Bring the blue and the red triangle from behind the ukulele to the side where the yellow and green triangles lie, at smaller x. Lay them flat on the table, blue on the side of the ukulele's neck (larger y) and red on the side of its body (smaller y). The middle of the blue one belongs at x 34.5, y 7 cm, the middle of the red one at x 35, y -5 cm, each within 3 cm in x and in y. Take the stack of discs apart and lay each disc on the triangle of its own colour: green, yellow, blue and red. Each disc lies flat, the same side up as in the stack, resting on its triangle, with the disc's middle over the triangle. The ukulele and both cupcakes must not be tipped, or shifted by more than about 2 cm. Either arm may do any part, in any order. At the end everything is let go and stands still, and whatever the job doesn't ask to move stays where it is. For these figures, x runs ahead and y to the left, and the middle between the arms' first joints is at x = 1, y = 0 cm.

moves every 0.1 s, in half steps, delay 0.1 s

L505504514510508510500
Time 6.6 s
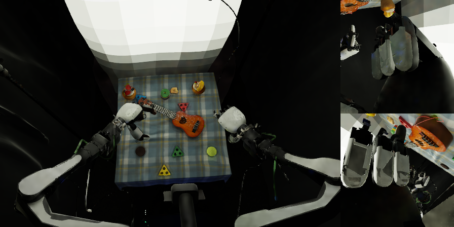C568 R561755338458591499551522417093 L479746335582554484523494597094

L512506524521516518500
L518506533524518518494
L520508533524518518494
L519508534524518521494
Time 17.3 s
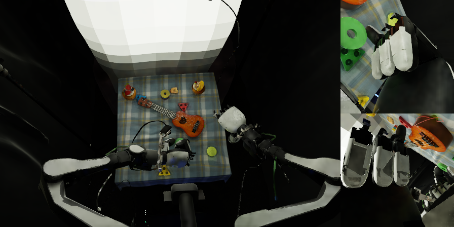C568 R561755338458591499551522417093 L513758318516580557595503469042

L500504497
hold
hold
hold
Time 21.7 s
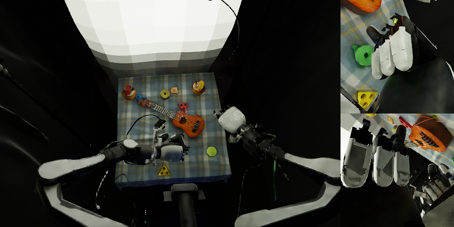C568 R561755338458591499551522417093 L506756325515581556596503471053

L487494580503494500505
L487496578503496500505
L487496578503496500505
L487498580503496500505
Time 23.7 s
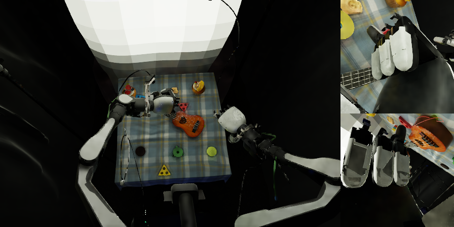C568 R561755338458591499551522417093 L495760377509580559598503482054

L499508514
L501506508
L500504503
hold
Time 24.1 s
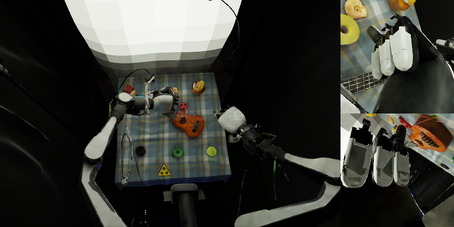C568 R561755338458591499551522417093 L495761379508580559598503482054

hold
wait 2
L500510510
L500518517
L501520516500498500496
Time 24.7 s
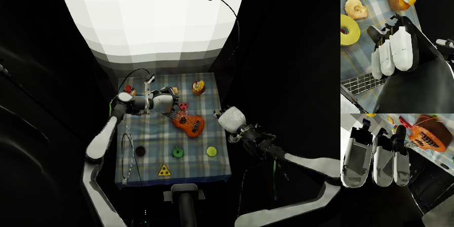C568 R561755338458591499551522417093 L494762380509580559598503481054

L504518508
L506512502
L504510501
L503504500500500500495
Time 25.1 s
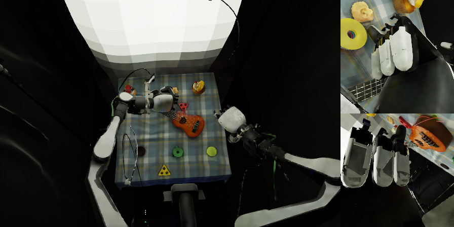C568 R561755338458591499551522417093 L495765381508580559598503482054

L501502498500500500495
L500500500500500500495
L500500500500500500495
L500500500500500500495
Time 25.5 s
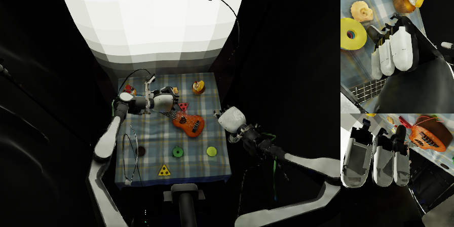C568 R561755338458591499551522417093 L495765381508580559598503482050

L500500500500500500495
L500500500500500500495
L500500500500500500495
L500500500500500500495
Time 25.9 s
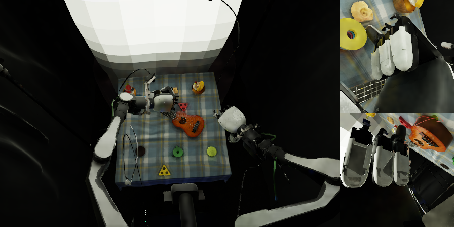C568 R561755338458591499551522417093 L495765381508580559598503482045

L500500500500500500495
L500500500500500500495
L500500500500500500495
L500500500500500500495
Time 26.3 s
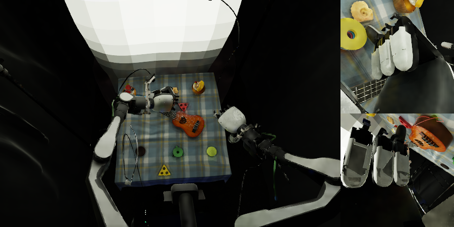C568 R561755338458591499551522417093 L495765381508580559598503482042

L500500500500500500508
hold
L499492494
L497484490
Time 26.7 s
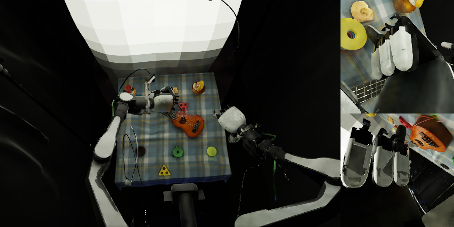C568 R561755338458591499551522417093 L495765381508580559598503482042

L496464482
L490446477
L490454487
L490474497
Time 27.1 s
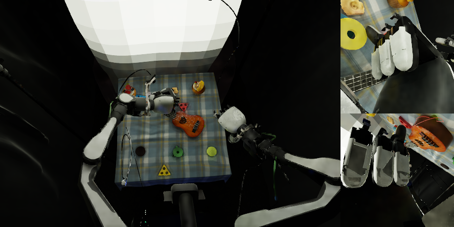C568 R561755338458591499551522417093 L495758377510581558598502481042

L490494503
L497498500
hold
hold
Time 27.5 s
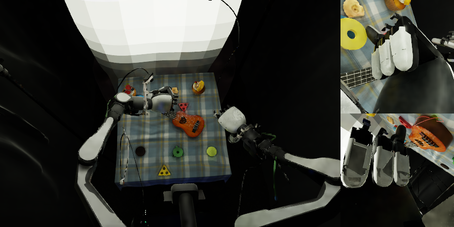C568 R561755338458591499551522417093 L494758377509580559598502482042

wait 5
L502488474500502500500
L505474446500506500500
L502468434500508500500
L498472433500508500500
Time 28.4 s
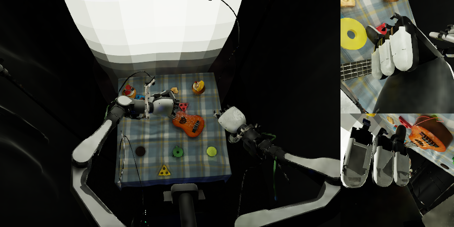C568 R561755338458591499551522417093 L496755369511581558598503478042

L494478431500508500500
L496484429500510500500
L498490426500510500500
L498498423500510500500
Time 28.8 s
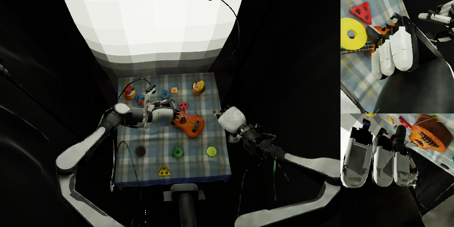C568 R561755338458591499551522417093 L497752356515580558596503472042

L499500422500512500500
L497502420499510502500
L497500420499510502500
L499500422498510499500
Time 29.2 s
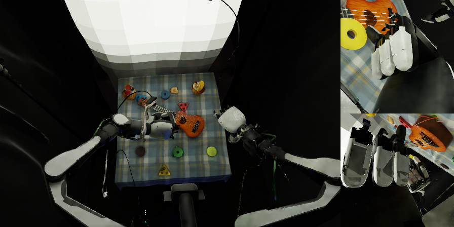C568 R561755338458591499551522417093 L498752341519580557593503464042

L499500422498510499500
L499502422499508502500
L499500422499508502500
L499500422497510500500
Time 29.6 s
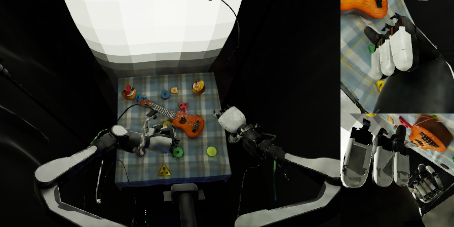C568 R561755338458591499551522417093 L499752329523580556591503459040

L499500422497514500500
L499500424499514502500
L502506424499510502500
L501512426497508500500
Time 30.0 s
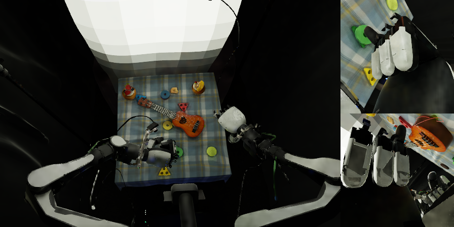C568 R561755338458591499551522417093 L499752313528580554587503450040

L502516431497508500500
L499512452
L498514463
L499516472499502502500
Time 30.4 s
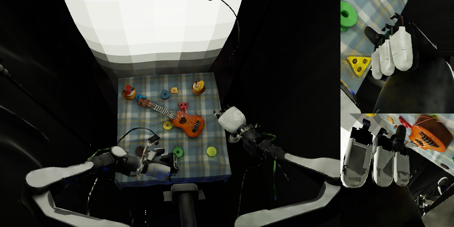C568 R561755338458591499551522417093 L500754303530580552585503447040

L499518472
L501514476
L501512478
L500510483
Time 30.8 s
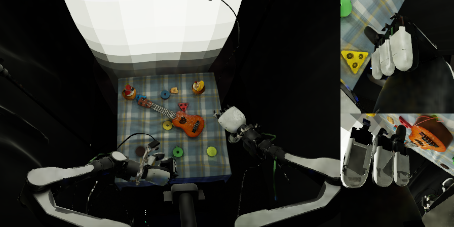C568 R561755338458591499551522417093 L500757299530580552584504447040

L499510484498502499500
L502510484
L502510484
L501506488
